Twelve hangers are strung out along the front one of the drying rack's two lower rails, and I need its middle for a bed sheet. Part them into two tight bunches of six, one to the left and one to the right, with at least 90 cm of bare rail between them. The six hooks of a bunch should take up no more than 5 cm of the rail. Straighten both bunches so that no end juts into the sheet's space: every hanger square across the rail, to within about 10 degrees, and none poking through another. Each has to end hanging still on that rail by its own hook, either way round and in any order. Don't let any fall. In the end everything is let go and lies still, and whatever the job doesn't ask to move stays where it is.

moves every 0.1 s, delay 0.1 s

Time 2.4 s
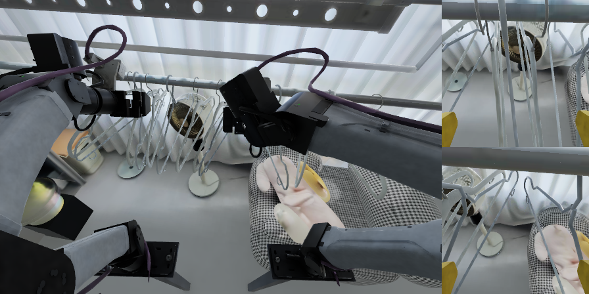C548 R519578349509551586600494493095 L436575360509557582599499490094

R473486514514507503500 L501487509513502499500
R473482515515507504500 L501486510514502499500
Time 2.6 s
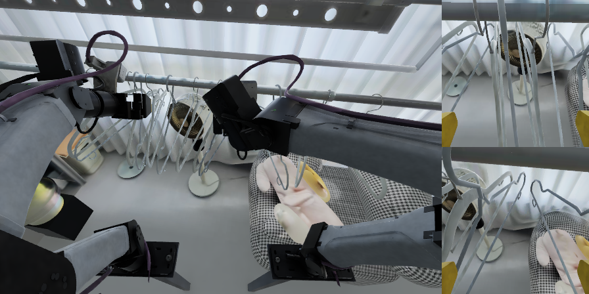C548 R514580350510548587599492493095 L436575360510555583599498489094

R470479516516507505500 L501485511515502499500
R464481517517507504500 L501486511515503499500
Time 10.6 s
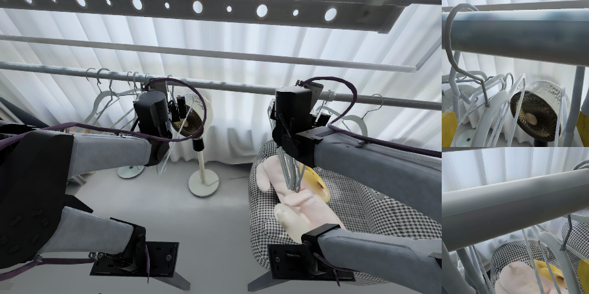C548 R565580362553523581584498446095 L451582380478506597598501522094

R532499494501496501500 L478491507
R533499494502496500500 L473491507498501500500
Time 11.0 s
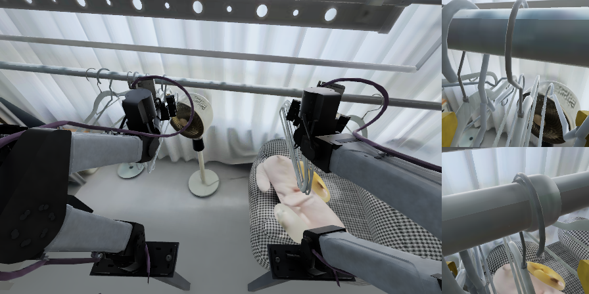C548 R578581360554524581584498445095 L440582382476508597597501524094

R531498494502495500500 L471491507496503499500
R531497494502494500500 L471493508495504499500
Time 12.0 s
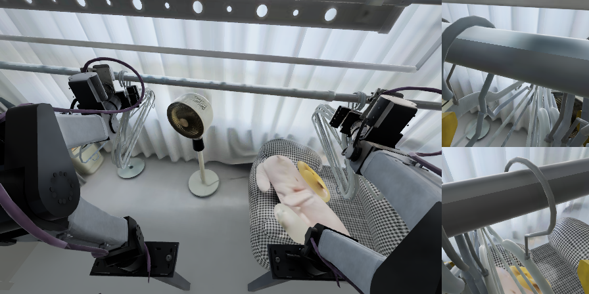C548 R608583354552527581584500446095 L412580387477517596597498523094

R525488504504483498500 L466500510495508502500
R523484505505483497500 L468499511496509502500
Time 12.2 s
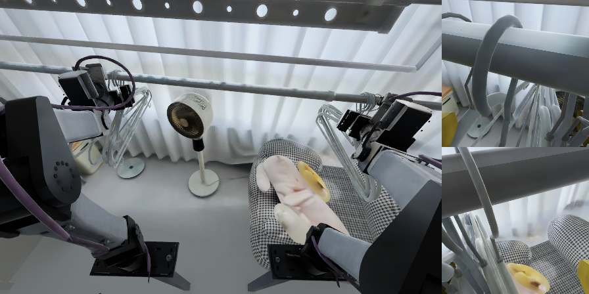C548 R615585353548529583586501450095 L405581388479520596598498522094

R521483505506482496500 L469499512497512502500
R520484505505480496500 L470500513498516502500
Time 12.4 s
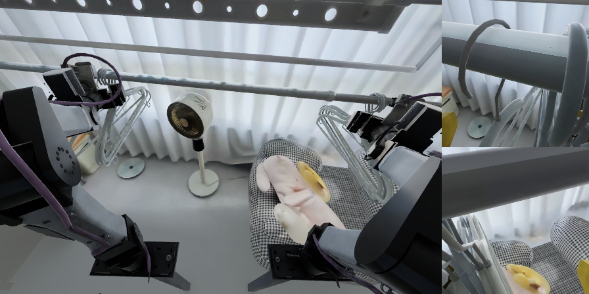C548 R619584353544529585588502453095 L400581389482521596598498519094

R515484504505483496500 L475499512499515502500
R514484504505484496500 L475499511499516502500
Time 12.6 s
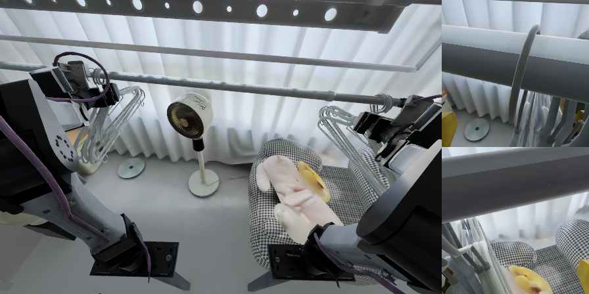C548 R624584353538528588591503459095 L394581391487521597599498513094

R512485503505484496500 L478499512499518502500
R515487502504484496492 L477498512499517502492
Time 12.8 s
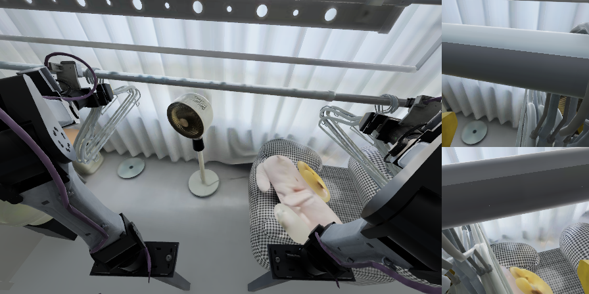C548 R628584354531527591594504467095 L388581393496520598600498504094

R516489500504486496492 L477501510499516502493
R512490500504487496491 L483503507498514502490
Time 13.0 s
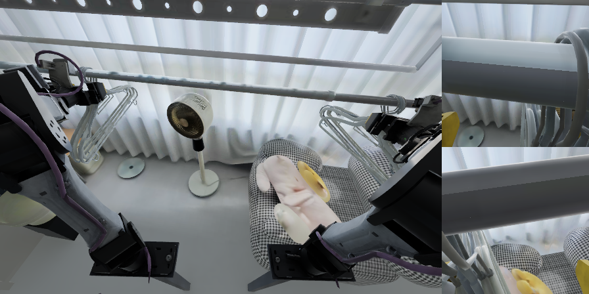C548 R632583354526526593596503472088 L383580395503520598600498497087

R508492499503488497495 L486505506498513501494
R506496498502490497491 L491509503497510501491
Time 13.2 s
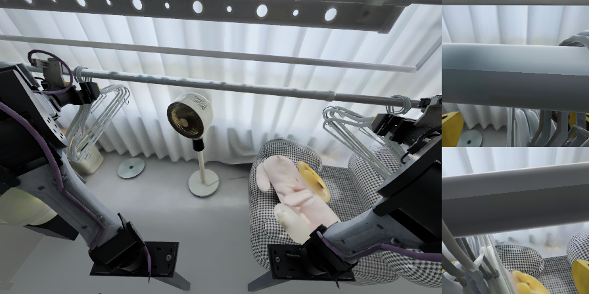C548 R634583354522525594597503477084 L380581396509520598600499491082

R504499496500491498493 L494511501496509501494
R497509489497493499500 L500520492493506501500
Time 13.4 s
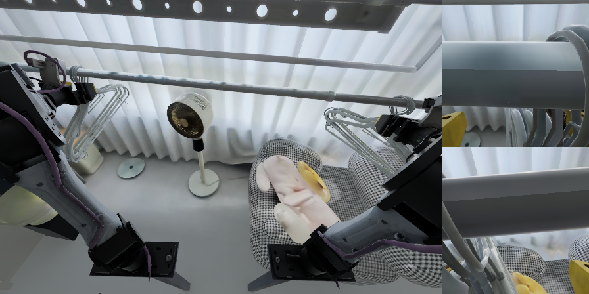C548 R635583354519524595598502480078 L379582397513520597599499487076

R492518483494495501500 L501526485491504501500
R486527474490497502500 L504533475487502502500
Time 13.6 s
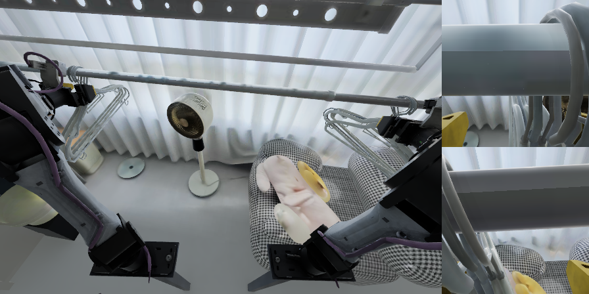C548 R635584353517526595598501483078 L378584395515523596599499485076

R480533467487498503500 L508537467484501502500
R478534466486499504500 L510530467485501502500
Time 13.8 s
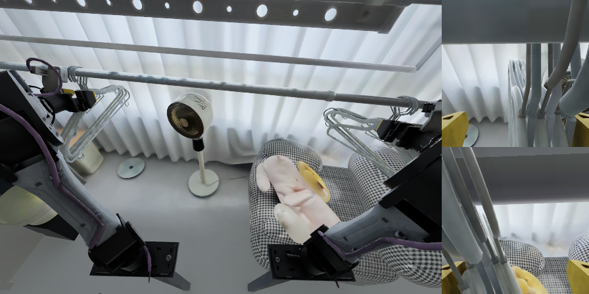C548 R634587351516529594599500483078 L379589392516528595599498484076

R477533464486499505500 L510520465486501504500
R476529462486498504500 L508515462487501506500
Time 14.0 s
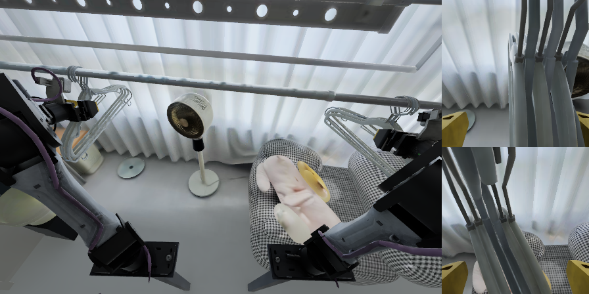C548 R631592345515537592599500483078 L380596386516536592599496484076

R476528460486499504500 L507518460486501505500
R476529459486499504494 L506521458485501504493
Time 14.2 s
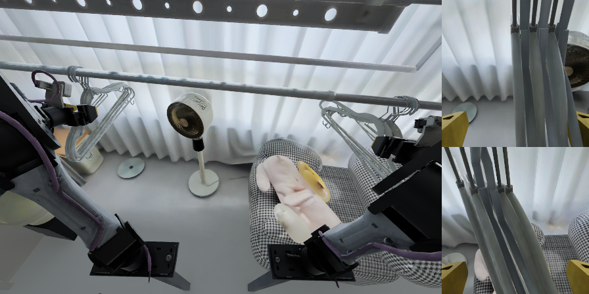C548 R629596339516543589598500483078 L380598380515541590599498485076

R476528461486498505494 L506521460485501504493
R478527464487498505500 L508520463486502503500
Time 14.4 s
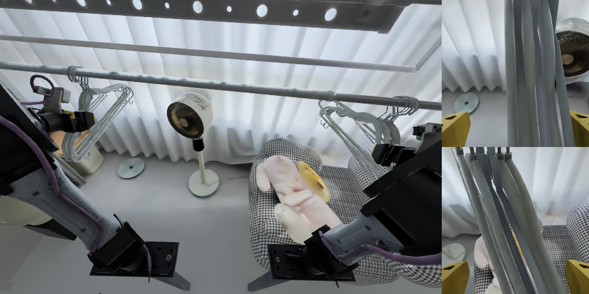C548 R628599334516549586598499482072 L380602375514547587599498485070

R479524470489498505500 L508515469488502503500
R480519475492498504487 L507511474490502503488
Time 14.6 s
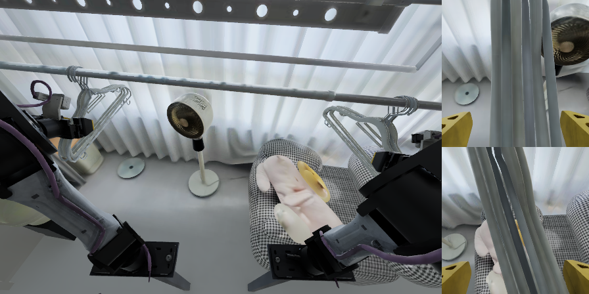C548 R627601330515553583598499482072 L380604371514551585599498485070

R481516478494498504487 L506509478491502502488
R483514481495499504493 L506507480492502502493
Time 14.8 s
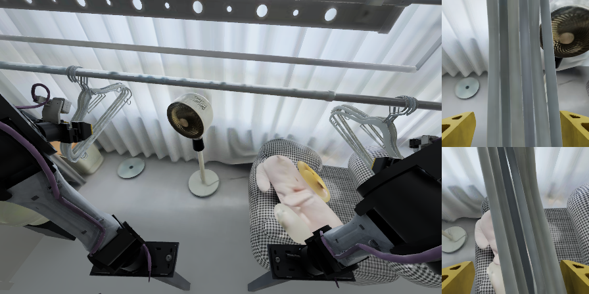C548 R625603327515556581599499483063 L380606368514554583599498485061

R485511484496499504500 L505505483494502502500
R486509486497499504500 L506503484494502501500
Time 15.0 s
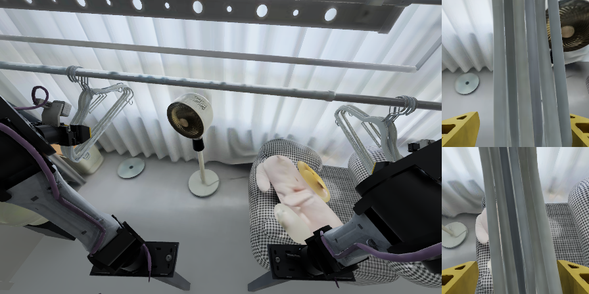C548 R625605325514559580599499483060 L380607366514556581599499484058

R487507486497499503500 L506502486495501501500
R488507487497499503486 L505501486495501501487
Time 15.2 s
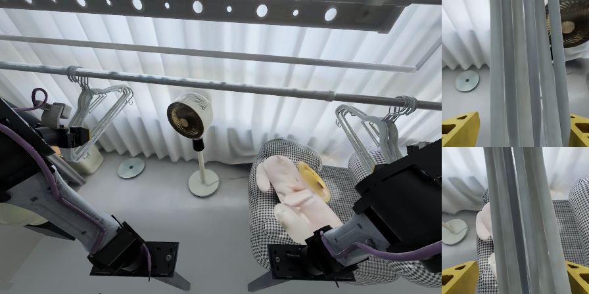C548 R624606324514560579599499483060 L380608364514558580599499484058

R488506487497499503486 L505501486495501501487
R488505489498499503493 L505500488496501501493
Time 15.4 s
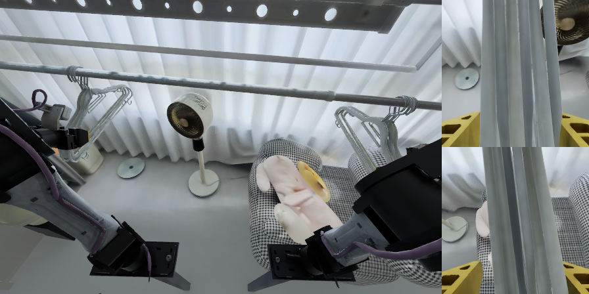C548 R624607322513561578599499484050 L380609363513559580599499484048

R489503492499500503489 L506499491496501501490
R490501495500500503489 L506497493497501501490
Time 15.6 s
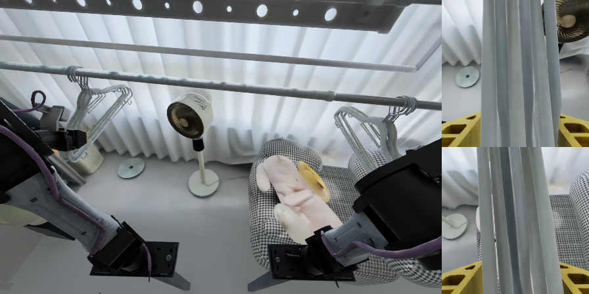C548 R623608321513563577599499484042 L379610362513560579599499485041

R490500496501500503494 L506496494497501501494
R490500496501500503500 L506496494
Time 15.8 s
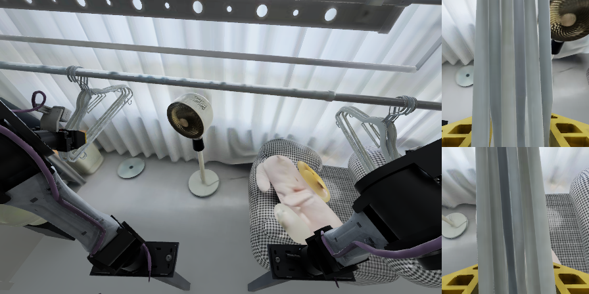C548 R623608321513563577599499484037 L379610362513560579599499485035

R490500496501500503500 L506496495
R490500496501500503500 L506496495
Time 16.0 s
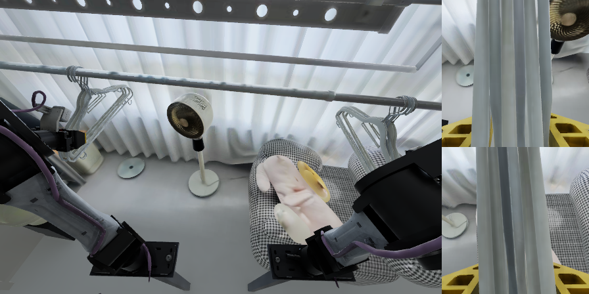C548 R623608321513563577599499484037 L379610362513561579599499485035

R490500496501500503500 L506496495
R490500496501500503500 L506496495
R491500497501500503500 L506496495
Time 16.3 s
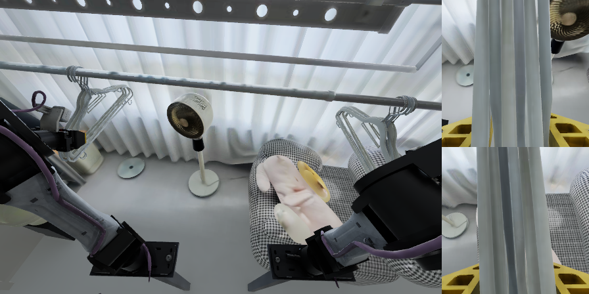C548 R623608320513563576599499484037 L379610362513561578599499485035

R493501499501499503500 L506496495
R495501501 L505497496
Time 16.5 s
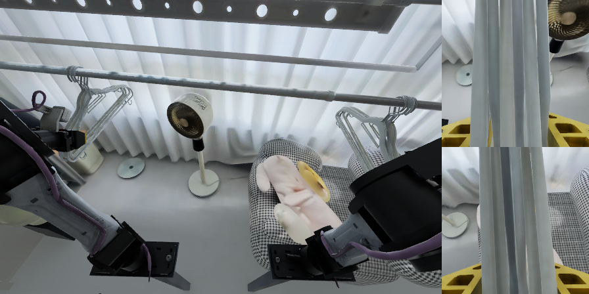C548 R622608320513563576599500483037 L380610361513561578599499484035

R497500501 L504498498
R498500501 L503501499
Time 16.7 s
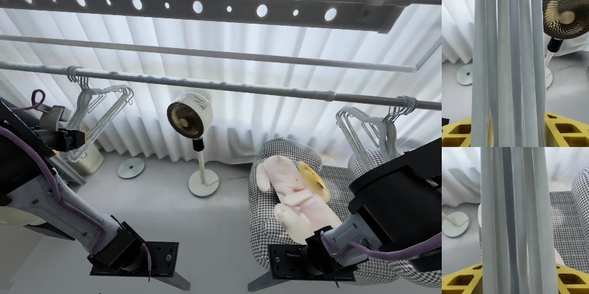C548 R621608319512564576599500484037 L380609360513562578599500484035

R498499501
R498499502
